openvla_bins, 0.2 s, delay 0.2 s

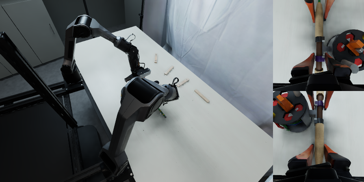R 92 58 785, -27 22 94, 85 -41 34, 26. L 19 -37 846, 20 83 52, -85 42 -33, 28. Camera 688, 1 -61 -79

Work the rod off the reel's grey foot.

130 130 126 128 128 128 0 125 125 130 128 128 128 0
